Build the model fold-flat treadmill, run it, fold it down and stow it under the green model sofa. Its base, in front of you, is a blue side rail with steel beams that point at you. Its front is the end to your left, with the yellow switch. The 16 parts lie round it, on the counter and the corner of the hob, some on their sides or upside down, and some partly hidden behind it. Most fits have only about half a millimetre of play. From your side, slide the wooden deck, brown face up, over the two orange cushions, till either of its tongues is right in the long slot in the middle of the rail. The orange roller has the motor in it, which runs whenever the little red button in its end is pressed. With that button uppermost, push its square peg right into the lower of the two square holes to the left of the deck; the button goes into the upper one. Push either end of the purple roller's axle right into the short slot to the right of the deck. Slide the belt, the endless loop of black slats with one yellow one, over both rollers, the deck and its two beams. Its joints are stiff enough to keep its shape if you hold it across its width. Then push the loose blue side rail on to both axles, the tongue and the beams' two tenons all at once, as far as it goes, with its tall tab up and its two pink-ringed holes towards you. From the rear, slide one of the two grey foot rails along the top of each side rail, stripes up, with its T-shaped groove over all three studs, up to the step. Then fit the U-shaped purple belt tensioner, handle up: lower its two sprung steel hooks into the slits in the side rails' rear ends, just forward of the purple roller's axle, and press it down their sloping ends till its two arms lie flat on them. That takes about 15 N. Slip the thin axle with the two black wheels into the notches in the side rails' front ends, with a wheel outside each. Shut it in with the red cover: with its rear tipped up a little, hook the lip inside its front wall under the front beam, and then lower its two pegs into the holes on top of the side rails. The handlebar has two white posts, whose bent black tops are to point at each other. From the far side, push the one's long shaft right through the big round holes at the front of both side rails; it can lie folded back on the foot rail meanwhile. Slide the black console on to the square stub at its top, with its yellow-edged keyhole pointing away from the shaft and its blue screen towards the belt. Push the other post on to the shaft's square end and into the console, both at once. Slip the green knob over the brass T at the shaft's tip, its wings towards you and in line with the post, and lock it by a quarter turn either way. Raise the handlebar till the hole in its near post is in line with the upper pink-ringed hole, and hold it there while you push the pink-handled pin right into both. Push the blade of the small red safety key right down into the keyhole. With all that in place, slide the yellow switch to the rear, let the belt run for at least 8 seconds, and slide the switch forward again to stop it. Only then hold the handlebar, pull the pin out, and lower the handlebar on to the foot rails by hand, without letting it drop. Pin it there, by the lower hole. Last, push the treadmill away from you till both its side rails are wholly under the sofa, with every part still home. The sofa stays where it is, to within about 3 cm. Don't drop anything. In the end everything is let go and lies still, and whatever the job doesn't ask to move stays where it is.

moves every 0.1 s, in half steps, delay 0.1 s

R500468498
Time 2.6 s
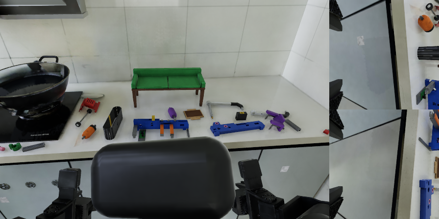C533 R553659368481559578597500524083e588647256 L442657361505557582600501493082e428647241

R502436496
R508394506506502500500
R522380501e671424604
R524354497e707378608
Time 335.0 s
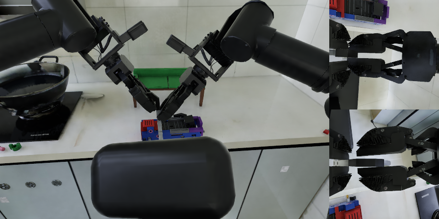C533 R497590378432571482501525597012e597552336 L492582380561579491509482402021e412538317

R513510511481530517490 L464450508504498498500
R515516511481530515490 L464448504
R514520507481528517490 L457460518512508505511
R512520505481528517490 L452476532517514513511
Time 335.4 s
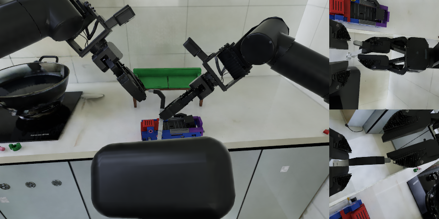C533 R500592380420560490518539590012e604559334 L484573382561579493507486401023e412536315

R512522507483526515490 L462512542519516515520
R510522504485522513490e535546482 L474536547519516513515e501524520
R506520502489518512490e527540485 L480544539513514511510e499528522
R504520502489516512490 L488548537510512506515
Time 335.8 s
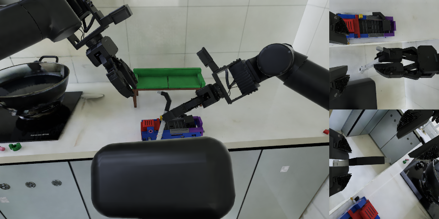C533 R502595382414551498528551581012e612567330 L478578391552586497497498400042e413538317

R506520502487518511490 L490552542512512507512
R508524504487518511490 L490560542512512509509
R508528504487518511490 L492560540510510508515
R506530502485518511490 L494562540510510508512
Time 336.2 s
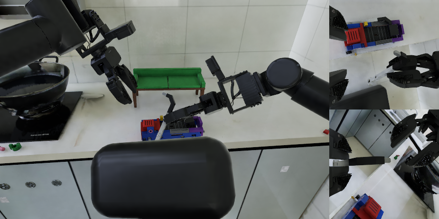C533 R503598383410543506533560573012e617573325 L476588399547588500488506401055e413543322

R508532500485518511490 L496562538510510506509
R506532502487520511490 L496564538510510506515
R506532502485520511490 L498564538510510508512
R506532500485518511490 L498564536510508508509
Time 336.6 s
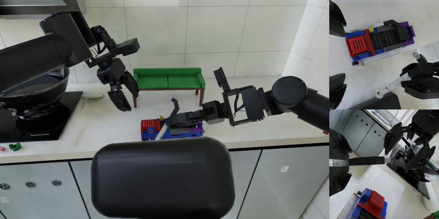C533 R504602384408535515537569562012e622577320 L475601407542591504481513403071e415549326

R506534502487518511490 L500564534510510506508e507540522
R506534500485518511490 L500566532510510506505e509542522
R504532500485518511490 L507566530510510506500
R506532502487518511490 L509564530510512506500
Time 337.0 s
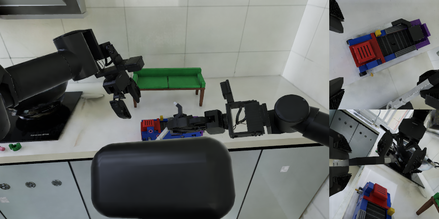C533 R506607386408529525538578550012e626581314 L475614414537592508474519405079e418556330

R504534500485518511490 L507568530510512508500
R504534500485518511490 L505570528512510509500
R504536502483522513490 L511568523510508506500
R506540504481524515490 L515570519506506504500
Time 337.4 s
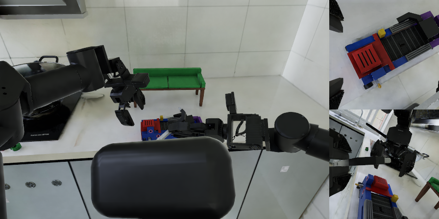C533 R507612388410523536537585537012e628584310 L476627420533593513466525409079e421561333

R502532498488516509490 L512548511
R502532500487518511490 L504520502
R504532508483524515490
R504542504477526517490
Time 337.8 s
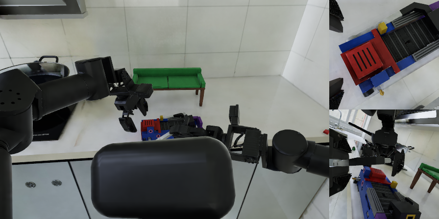C533 R508618390414519548533592523012e629587308 L477633421532594513464524410079e423564335

R504538504479528519490
R500538506483522515490e496532498
R496534502485516511490
R500522508490514510490
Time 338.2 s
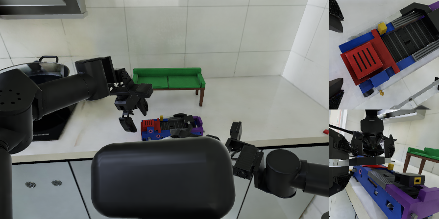C533 R509625393422516560525597506012e628591307 L478633421532594513464525410079e423565335

R500514504494508506490 Le498510500
R496512504 Le498510502
R498510506 L502504496
R500512508 L500506496
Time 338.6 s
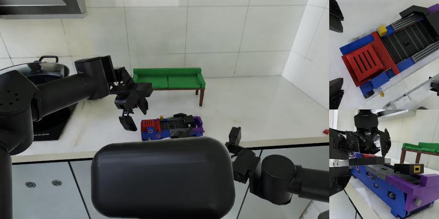C533 R509626394423516562522597503012e627594309 L478632422533594514464526410079e422565335

R500514508 L500504496
R498514506 L500504498
R500512504 L500504498
R500508502 L500504498
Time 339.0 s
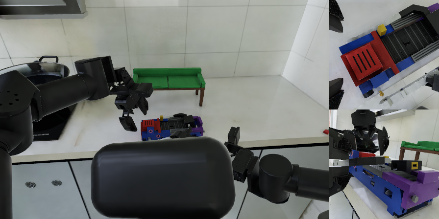C533 R509628396423516562522597503012e627595310 L478632421533594514464526410079e422565335

R500506500 L498504498
R500504498 L498504498
R500504496
R500504498
R500504498
R500504496
R500504498
R500504498
R500504498
R500504498
R500504498
R500504498
hold
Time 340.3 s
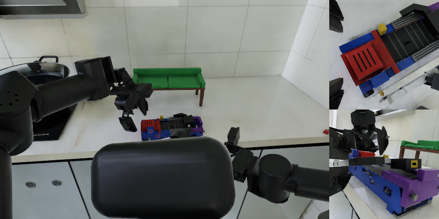C533 R509628396423516562522597503012e627595310 L478633421533594513464525410079e422566335

hold
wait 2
L506512502
L510522502
L510526504500502502500
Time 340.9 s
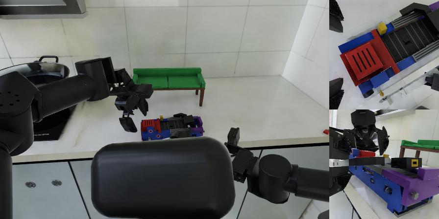C533 R509629396423516562522597503012e627595310 L479635421533594513464525410079e423566335

L506516504
L506512504
L506512504
L506514502
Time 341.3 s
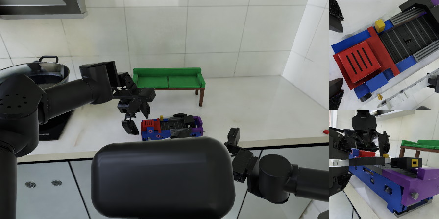C533 R509629396423516562522597503012e627595310 L480638422532594513463525410079e424568336

L504512502
L504506498
L504504492
L502502494
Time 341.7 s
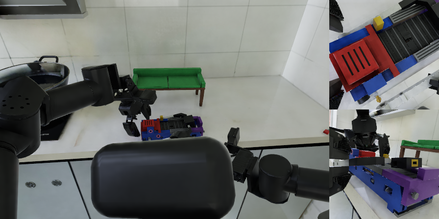C533 R509629396423516562522597503012e627595310 L481640421532594513463525410079e425569336

hold
hold
hold
R498498502498504502490
R498498504496506502490
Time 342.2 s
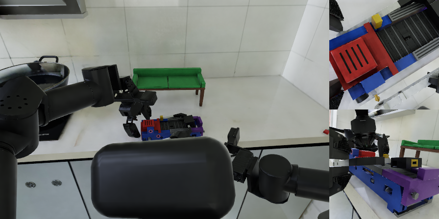C533 R509628397424516563522598502012e626595310 L481640421532594513463525410079e424569336

R494500504
R496500506
R500500506
R502498506
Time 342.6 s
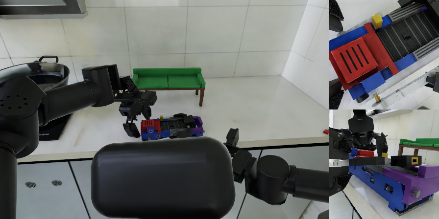C533 R508629397425517564522598500012e626596311 L480640421532594513463525410079e424568336

R500498502
R500496502
R500496502
R500496502
R500496502
R500496502
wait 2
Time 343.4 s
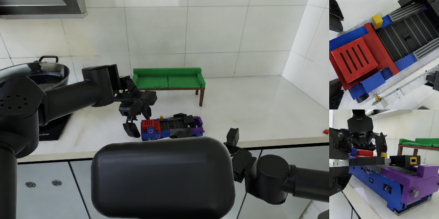C533 R508629397425516564522598500012e626596311 L480640421532594513463525410079e424568336

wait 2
R500500506
R498500510
R498498508
R498500508
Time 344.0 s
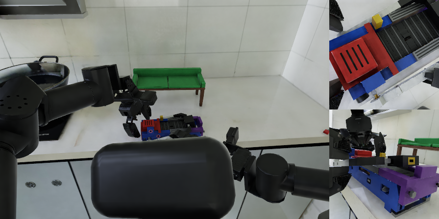C533 R508629399425517564522598500012e625596311 L480640421532594513463525410079e424568336

R498500510
R498500508
R498498508
R498498510
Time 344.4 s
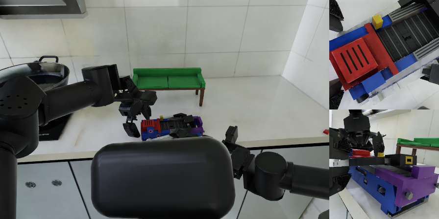C533 R508629400425517564522598500012e625596312 L480640421532594513463525410079e424568336

R500498510
R500500510
R497500512
R498500508
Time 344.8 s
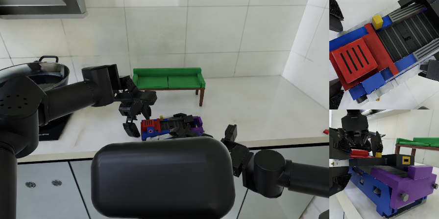C533 R508629402425517564522598500012e624596313 L480640421532594513463525410079e424568336

hold
hold
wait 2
R500500502 L500500496
R500500504 L500500494
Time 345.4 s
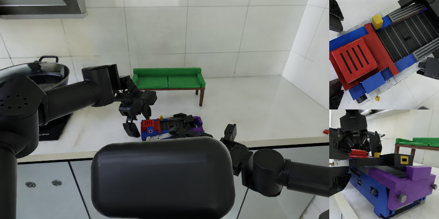C533 R508629403425517564522598500012e624596314 L480640421532594513463525410079e424568336

R500500504 L502500494
R500500506 L502500494
R500500504 L504500494
L504500494
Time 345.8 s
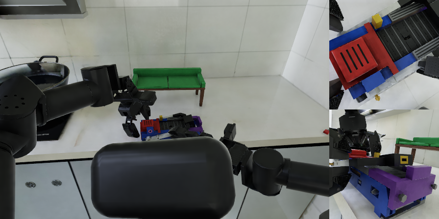C533 R507629403425517563522598500012e624596314 L480640421531594514464525410079e423568335

R502500500 L506500496
R502500498 L506500500
L506502500
L504502498
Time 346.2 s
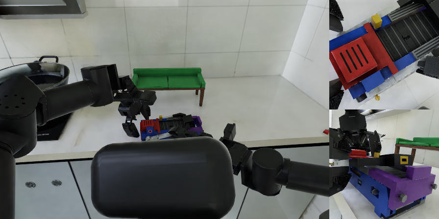C533 R507629403425517564522598500012e624596314 L480640421531594513463525410079e423568335

hold
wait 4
R502500500498500500514 L500500508
R502500500498500500513 L499498518
R512498491500500500511 L491480516
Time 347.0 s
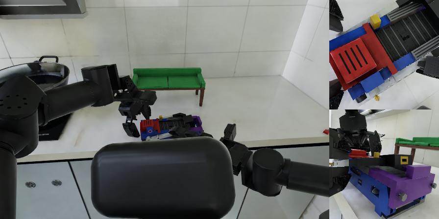C533 R508629403425517564522598499019e625596313 L480640422532594512463524410080e424568336

R519494481500500500505 L486464507
R532492469 L482450503
R538490460 L482446501
R525496473 L474450497502488496500
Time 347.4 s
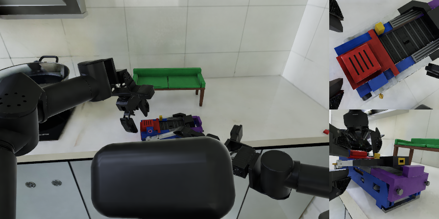C533 R514627398425517565522598500023e627593309 L478632422532594512463524410080e423566335

R503500488 L466454494502476494500
R494500494 L456462490500466494495
R496500498 L455466488500464492495
L447470483500464492493e442490465
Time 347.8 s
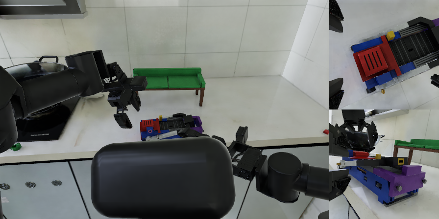C533 R515627397425517564522598500023e629592306 L470626419533593519484525404077e414561329

L439472483500462492495e440496461
L437474481502464492494
L433476479502466494500
L453482488502478496500
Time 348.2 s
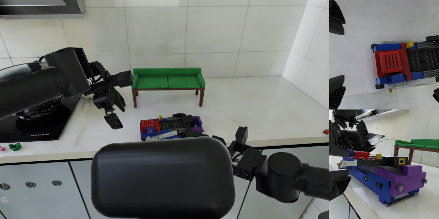C533 R515627397425517564522598500023e629592306 L457622415532591527511525404071e403560322

L453484488500478496500
L441486481500472494500
L443484485502474494500
L445484485502476494494
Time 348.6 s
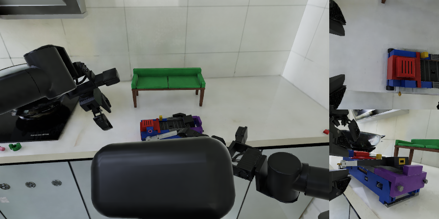C533 R515627397425517564522598500023e629592306 L447620412530590532528524407069e396559316

L439486481500474494494
L437486483500476496495
L439488483500476496495e471516471
L435488483502474494500e470520466
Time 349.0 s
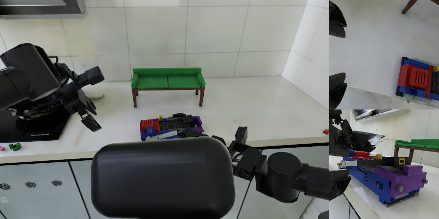C533 R515627397425517564522598500023e629592306 L436618407527589536543522413063e390561309

L433492483502474494500
L435494481500474494500
L433492481500474494500
L433492481500474496500
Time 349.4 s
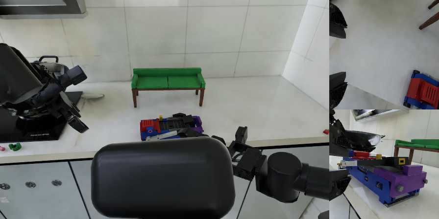C533 R515627397425517564522598500023e629592306 L422617403524588541560520422061e385563302

L431492481500474496495
L431492481500474494495
L431492483500474494495
L431494483500474494500
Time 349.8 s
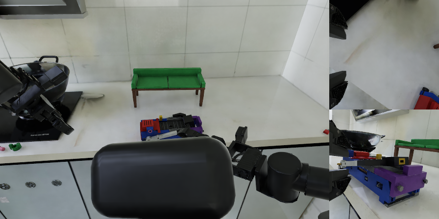C533 R515627397425517564522598500023e629592306 L409617399519588544573517434057e381565296

L427496480502472494500
L431496483502474496500
L433500483500472494500
L431502483498470494500
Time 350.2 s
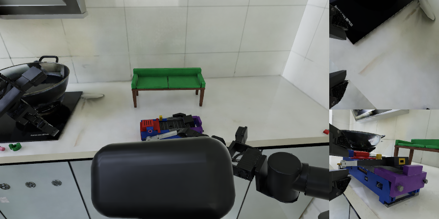C533 R515627397425517564522598500023e629592306 L398616396514587548583516447056e379567291

L437502483498474494500
L437502485500474494500
L429504483500468494500
L443504485500474494500
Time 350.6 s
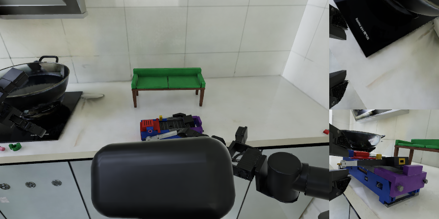C533 R515627397425517564522598500023e629592306 L383617392507586550594511467056e377568288

L445506485500474494500
L433508485500466492500
L451508488498476494500
L458508490498476494500
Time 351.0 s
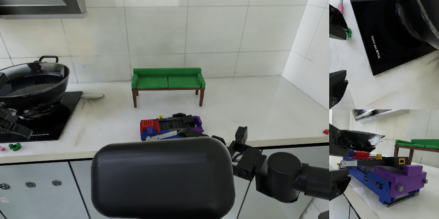C533 R515627397425517564522598500023e629592306 L372619389502586551598507484056e377570286

L454510492500470494500
L460510492500476494500
L468512494498478494500
L468510496498476494500
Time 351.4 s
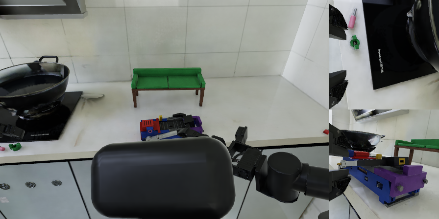C533 R515627397425517564522598500023e629592306 L366620388496586550600504501056e377570286

L470512497500476494500
L484506499500486496500
L488508501500494498500
L486510503
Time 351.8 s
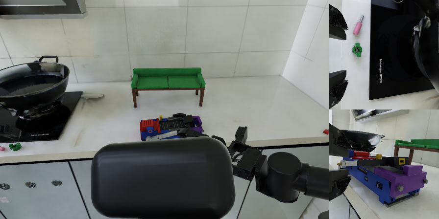C533 R515627397425517564522598500023e629592306 L362622387494587550599501511056e377571286

L486512503500496500500
L486512501
L486512501
L486512503500496500500
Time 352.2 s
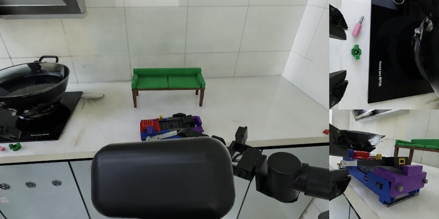C533 R515627397425517564522598500023e629592306 L361624388494586550599500512056e377571286

L486512503e500490500
L492508502e500488500
L492500500
L494496500
